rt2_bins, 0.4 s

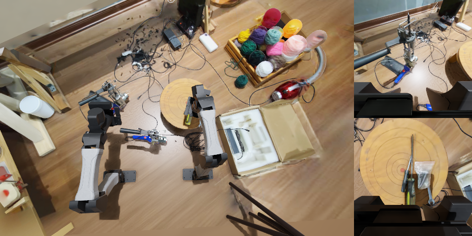R 337 -192 218, 21 -1 -98, -24 -97 -4, 56. L 334 250 230, 74 0 -67, 1 -100 1, 73. Camera 107 -33 1079, 25 -8 -97, -2 -100 8

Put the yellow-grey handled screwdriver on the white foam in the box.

0 128 128 129 127 126 129 62 128 128 128 128 128 128 2
